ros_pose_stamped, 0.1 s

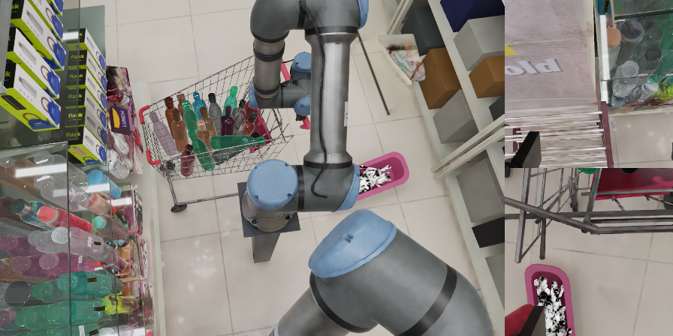R -182 -690 -243, 1 0 -100, 18 -98 0, 88. L 371 303 436, 48 0 -88, -3 -100 -2, 88. Camera 78 -1 1015, -5 -35 -94, -99 13 0
right_pose: {position: {x: -0.1820, y: -0.6904, z: -0.2425}, orientation: {x: -0.996, y: -0.092, z: -0.003, w: 0.001}}
right_gripper: {position: 0.0875}
left_pose: {position: {x: 0.3706, y: 0.3028, z: 0.4361}, orientation: {x: -0.968, y: 0.017, z: -0.249, w: 0.004}}
left_gripper: {position: 0.0876}

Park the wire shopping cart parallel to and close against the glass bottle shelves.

right_pose: {position: {x: -0.1861, y: -0.6918, z: -0.2425}, orientation: {x: -0.996, y: -0.091, z: -0.001, w: 0.001}}
